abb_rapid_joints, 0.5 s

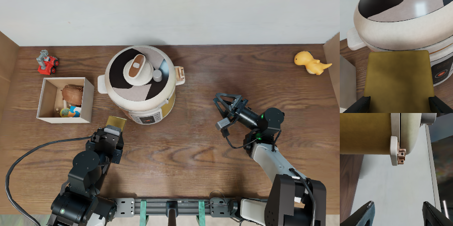R joints -9 95 36 54 -62 -93, 394 -166 214, 61 79 -4, 4 2 100, 46. L joints -20 42 42 -32 -10 10, 267 189 255, 86 -11 -50, -25 -94 -23, 46. Camera 156 0 858, 27 1 -96, 0 -100 -1
T_ROB_R: MoveAbsJ [-9.0,94.8,36.3,54.1,-62.1,-92.6], vmax, fine, tool0;
T_ROB_R: g_MoveTo 45.8;
T_ROB_L: MoveAbsJ [-19.6,41.5,42.2,-31.5,-9.8,9.7], vmax, fine, tool0;
T_ROB_L: g_MoveTo 46.2;

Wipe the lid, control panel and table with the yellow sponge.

T_ROB_R: g_MoveTo 46.4;
T_ROB_L: MoveAbsJ [-34.9,52.6,53.2,-26.9,-21.6,11.7], vmax, fine, tool0;
T_ROB_L: g_MoveTo 36.0;
